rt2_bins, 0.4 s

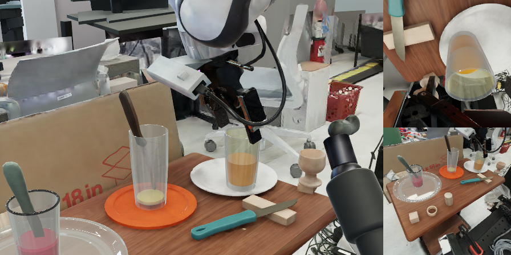R 598 -183 110, -9 -33 -94, 97 -26 -1, 88. Camera 72 489 434, 65 -68 -35, -72 -69 0

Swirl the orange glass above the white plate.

0 127 124 117 129 126 128 108
